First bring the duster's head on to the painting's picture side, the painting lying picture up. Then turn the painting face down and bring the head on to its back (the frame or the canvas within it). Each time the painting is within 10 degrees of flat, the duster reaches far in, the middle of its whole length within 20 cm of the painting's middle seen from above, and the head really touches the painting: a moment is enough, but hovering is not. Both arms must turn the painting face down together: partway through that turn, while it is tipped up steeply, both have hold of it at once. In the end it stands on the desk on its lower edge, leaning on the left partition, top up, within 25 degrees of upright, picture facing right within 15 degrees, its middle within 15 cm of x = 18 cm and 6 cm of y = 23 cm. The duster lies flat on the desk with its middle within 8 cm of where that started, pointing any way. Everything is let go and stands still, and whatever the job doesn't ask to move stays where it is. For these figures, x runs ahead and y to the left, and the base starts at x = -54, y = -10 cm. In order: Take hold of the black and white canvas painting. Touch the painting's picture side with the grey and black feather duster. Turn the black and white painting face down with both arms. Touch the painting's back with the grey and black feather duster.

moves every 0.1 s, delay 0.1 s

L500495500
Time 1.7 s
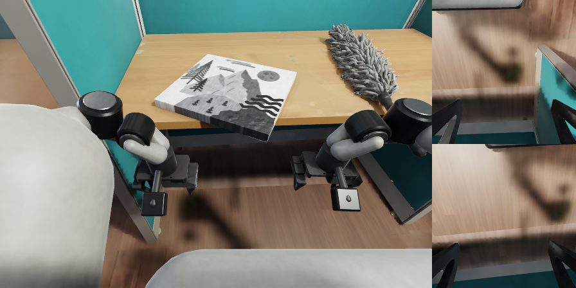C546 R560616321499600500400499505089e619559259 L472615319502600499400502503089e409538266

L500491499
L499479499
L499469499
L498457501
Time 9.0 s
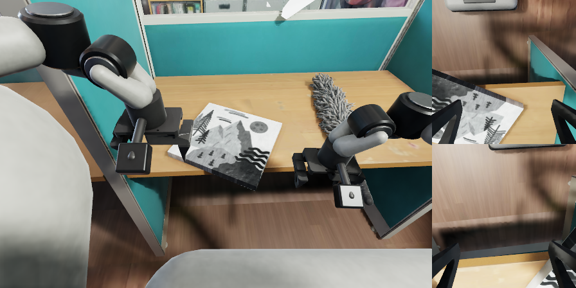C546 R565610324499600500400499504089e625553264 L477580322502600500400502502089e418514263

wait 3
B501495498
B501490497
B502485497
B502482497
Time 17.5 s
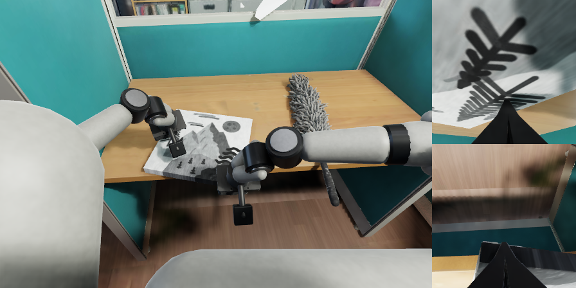C547 R514631332497597525400499492000e595546295 L459627381484590540410504457000e427564284

R527498507501491500500 L493510456494493500500
R526499508501491499500 L495510455494493499500
R526500510501491499500 L496510455494493499500
R526499512501491499500 L497510454493493500500
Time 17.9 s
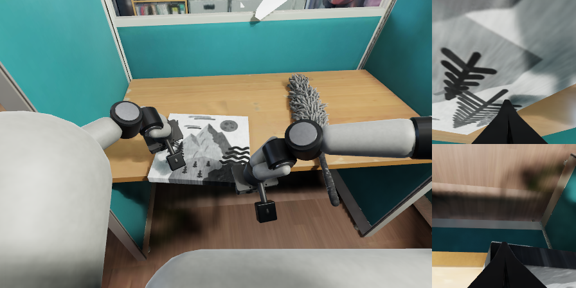C547 R524631334492597524403498477000e600540292 L458627366483592536415504448000e419560274

R525498514501492499500 L499510454493493500500
R524499514501492498500 L500510455493494499500
R520499513501492499500 L500509462494495499500
R517499511501493499500 L499507468494495500500
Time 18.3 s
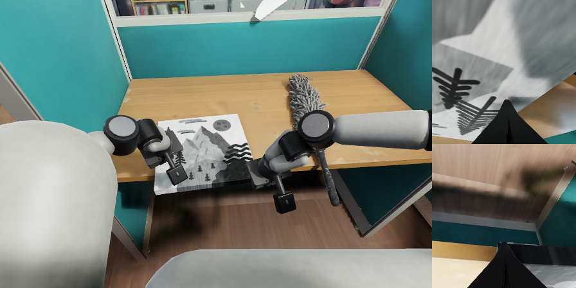C547 R531631338490597524406498467000e601537290 L459627354482593531418504443000e415556269

R514495507501495499500 L499498478495496500500
R510491503500497499500 L498489485496498500500
R510481499 L499479490496495497500
R510474496500500499500e511486488 L501473492495491495500
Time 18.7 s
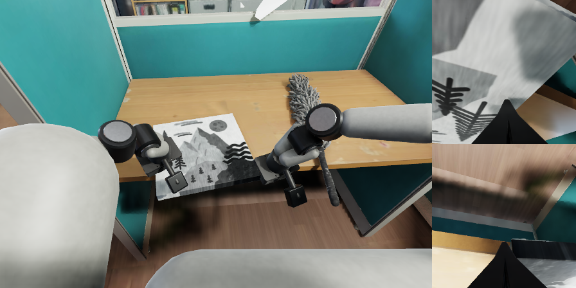C547 R537629341489597524407499462000e603535289 L460626346483595525420502440000e413551266

R520471499501504499500e515483483 L502475492492484491540
R532475503500508499500 L505483488489479487540
R550482510499513499540 L506489485487476485540
R556484519500516499540 L507490484487475484540e499480499
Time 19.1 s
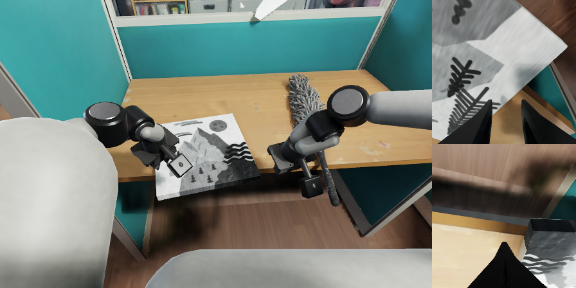C547 R546619342491596525405499470004e607528283 L462618343495599511437506422035e412545266

R561487522500518499540 L507490485487474483540e499478498
R563490521500518499530 L506489487487474483535
R556491518500516499517 L505491487487474483518
R549491516499515499507 L506491487487474483507
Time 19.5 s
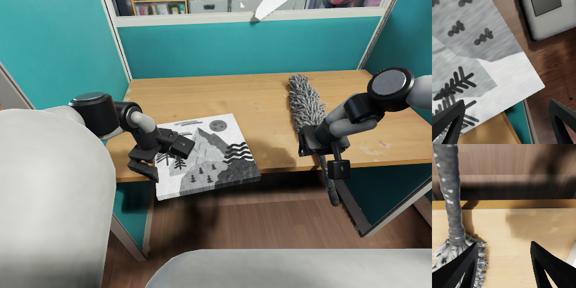C547 R572614353499596527400499497058e611524277 L468613336524597494474500404089e411537264

R533494510499510500500e505502496 L505491486486474484500
R522496507499506499500e504504497 L505492486486474484500
R511502498498502499500 L506491486487474483500
R504506494 L505492486486473483500
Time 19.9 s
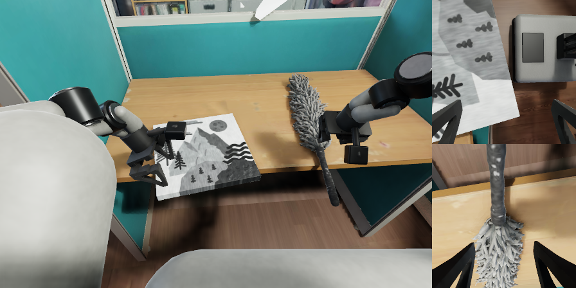C547 R581610358501596528400499508059e612523275 L471609332548587490503487401089e410532262

R501502496 L503494486485474484500
R500502497 L503496485485475483500
R500502497 L498499488485476482500
R500501497 L494503491484477481500
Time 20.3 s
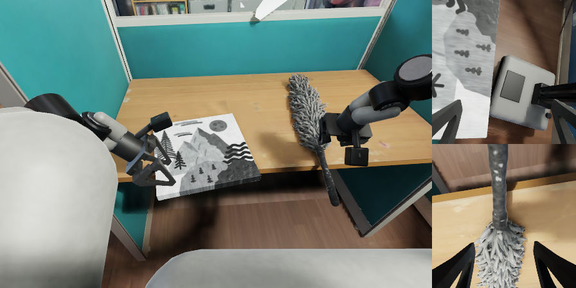C547 R582611357501596527400499508059e613524275 L474606328571571497531465412089e410526258

R500502497 L488510493483478480500
R500502497 L487511494483479478500
R500501497 L486512494482480477500
R500501497 L487512494483480477500
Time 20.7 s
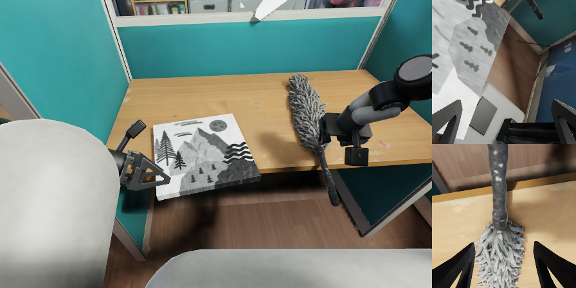C547 R582611357501596527400499508059e613524275 L469608327588548508541437434089e410527256

R500501497 L488512495483480476500
R500501497 L488512494483481476500
R500502497 L490516497483481476500
R500501498 L491519499483480476500
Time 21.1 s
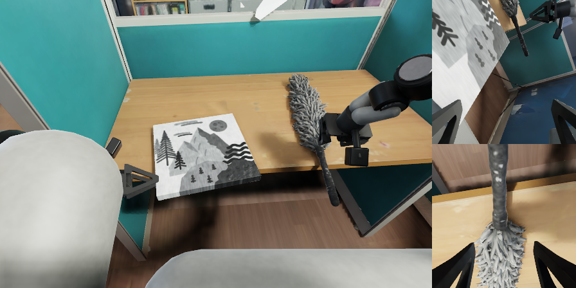C547 R582611357501596527400499508059e613524275 L462614327593519530530411465089e410534256

L496524501484482478500
L500527503485484480500
L502520504490489484500
L504514501493493489500
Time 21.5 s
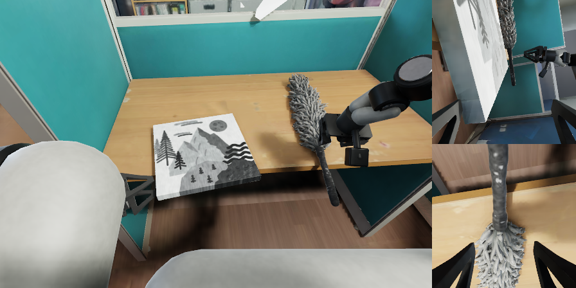C547 R582611357501596527400499508059e613524275 L460622329588505547513402485089e410544257

L502505500497497494500
L501500500499499497500
L501499499
L501499498
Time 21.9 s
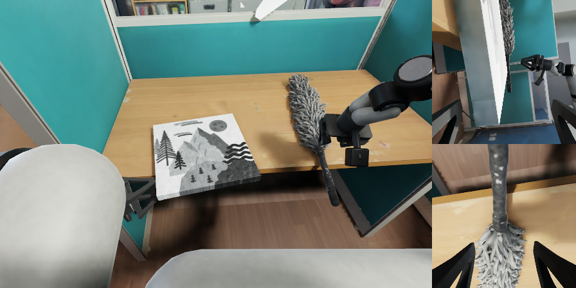C547 R582611356501596526400499508059e613524275 L460625330586501551508401489089e410548257

L501499497
L501499497
L501499497
L501499497
L501499497
L501499498
hold
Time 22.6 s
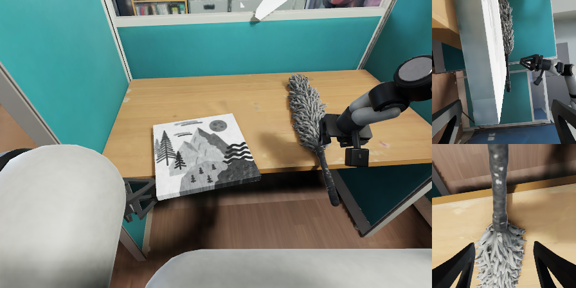C547 R582611356501596526400499508059e613524275 L461625329586500551507401489089e410549257

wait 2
R501504500 L502499502
R501509500 L504499504499501500500
R501519500 L509499509499502500500
R501527501 L512501514499503500500
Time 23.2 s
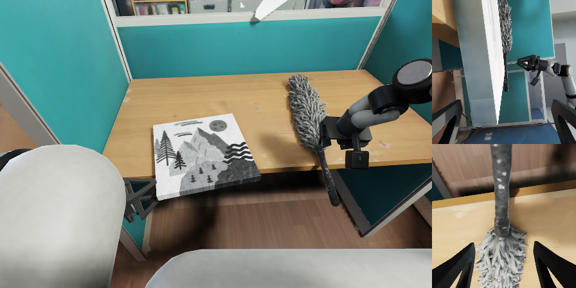C547 R582614356502597526400500507059e613525276 L462625329587500550505401491089e410550257

R500533500 L512500514500503500500
R500534500 L511500513501503501500
R500527501 L506500508500502502460
R500521501 L503500505500501502460
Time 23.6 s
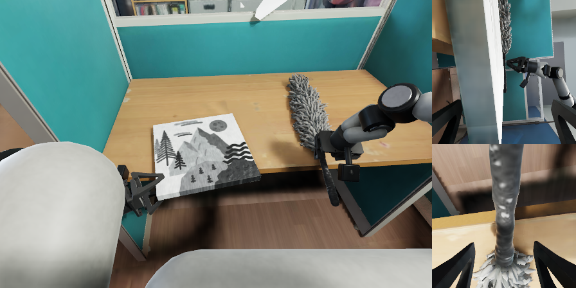C547 R583626355502597526400500508059e612531278 L466626334588498547502400492083e411554259

R499512502 L501499503500501502460
R499506503 L500499502501501502460
R499501503501501501460 L499499503501501502461
R500499503501501500460 L499499503501500502476
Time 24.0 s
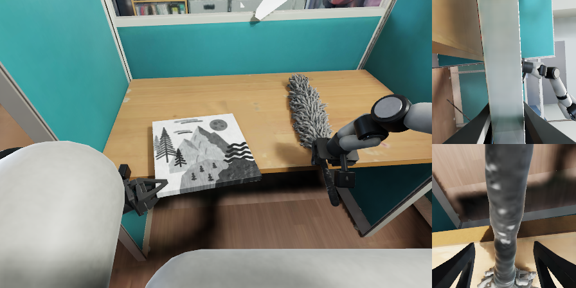C547 R583631355502597525400500508052e612534279 L467626334588499547503400493023e412554260

R500499503501501500460 L499498503501500501479
R500499503501500500476 L499498503501500501479
R500499502501500501492 L499498503501500502479
R500499502501500501493 L499498503
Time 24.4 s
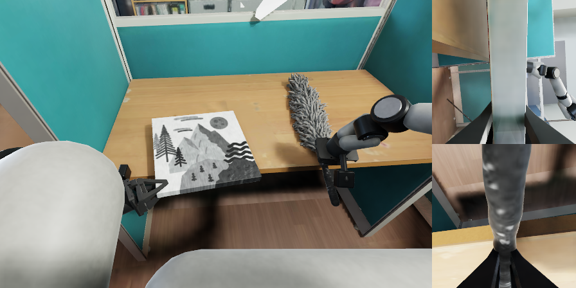C547 R583631355502597526400500508008e612534279 L467626334588499547503400493022e412555260

R500499502501500500493 L499498503
R500499502 L499499503
R501498502 L499499503
R500497502 L500499502
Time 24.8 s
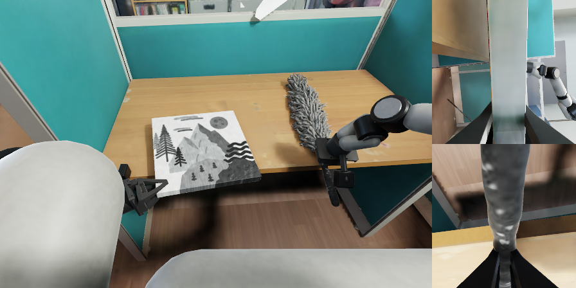C547 R583631355501597526400499508008e612534279 L467626334589499547503400493022e412554260

R500496502 L500500501
R500488500 L505501496500496500490
R500480497 L510501492500494500490
R492471495501498500493 L515501486499491500490
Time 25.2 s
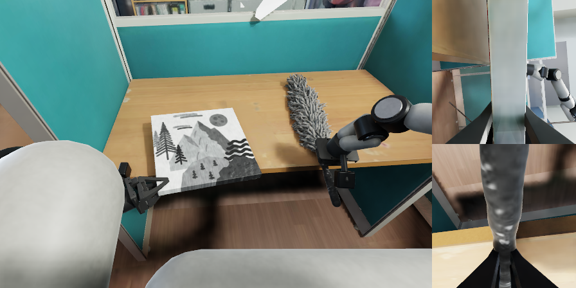C547 R582630354501597525400500507008e612533278 L469625334587500550505401491022e411553259

R485467495501496500493 L519502482498490499490
R470473493501492500493 L520504481497489498490
R461480491501489500493e501497499 L519504483497489498490
R452487488501487501493e499503503 L517506484497490498490
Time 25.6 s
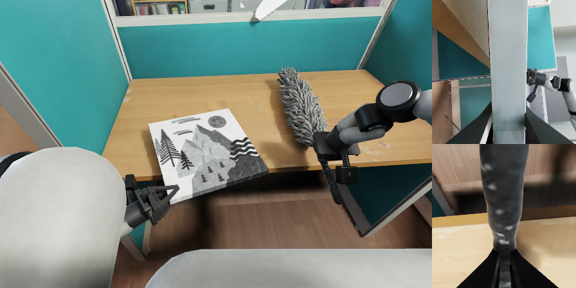C547 R573620350500597525400501497008e612529277 L477626328578499562504400494022e411552256

R448491488501487501493 L515508486497492498490
R448494487500487500493 L511508489497494498490
R444490489501485501493 L508508491497495499490
R444488490501485501493 L505505494498497499540
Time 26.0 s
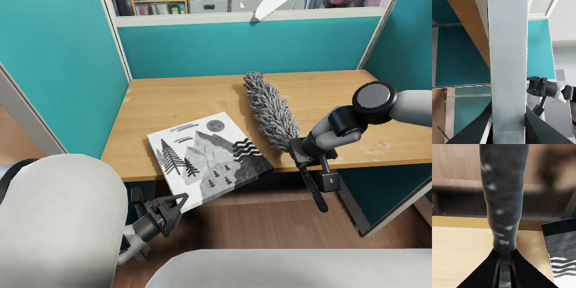C547 R556619344496597524402500482008e611530279 L482628324573499568502400496022e411553254

R445489489501485501493 L502504496498498500540
R444490488501485501493 L500502498499499500540
R443491487500485501493e483515522 L500501498499499500540
R444491487500486501493e480517523 L498501500499500500529
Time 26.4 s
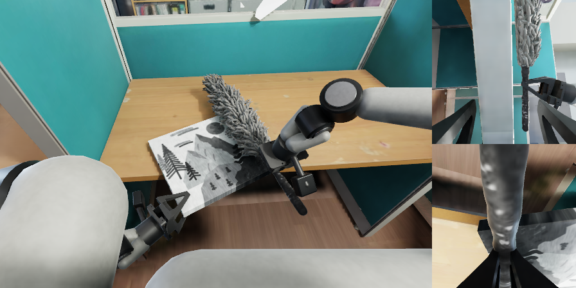C547 R533617338491597522408501460008e604535288 L482629324572499570502400497074e411554253

R444491487500486502493 L497501501500501500516
R454497487499488501493 L493498506501504500500
R464501492499491500493 L488495511502507501500
R481509498499495499493 L484490519504510502500
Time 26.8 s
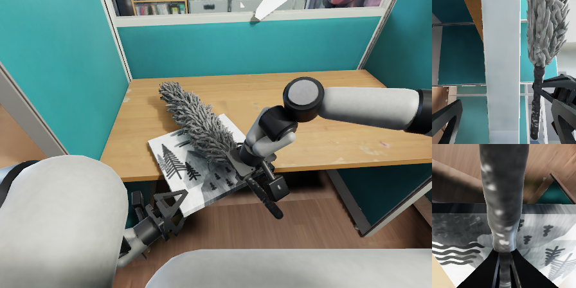C547 R515615333486597519416499446008e598540295 L480630324574501568503400499089e411554254

R490514499499498499493 L483489521505512502500
R496517500498500499493 L483490520504511502500
R498516501 L486491517503510501500
R498510502499500499493 L492493511503508500500
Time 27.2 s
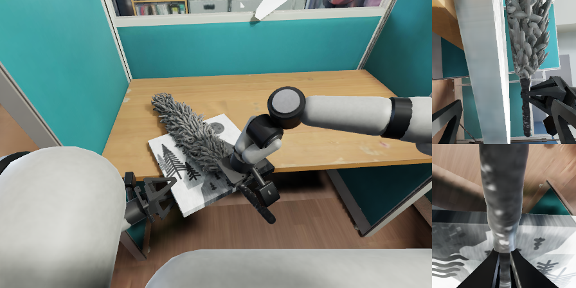C547 R512622333488598517417500444008e593544298 L472627333584501555506400493089e411553257

R500508500 L495495507502505500500
R501505500e499507500 L500497501501503499500
R501503498 L501497500
R501503498 L501497499
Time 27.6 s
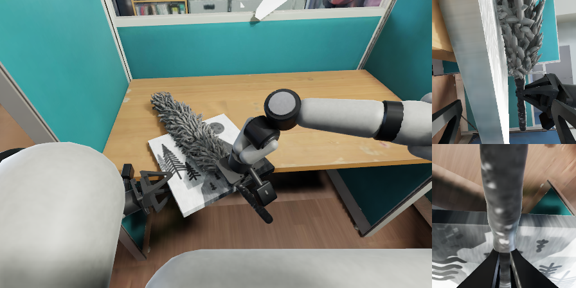C547 R512623333488598516417499444008e592546298 L471626335586501552507401491089e411553259

R501502498 L501497499
R501502498 L501497499
R501501498 L501498499
R501501498 L501498499
L501498499
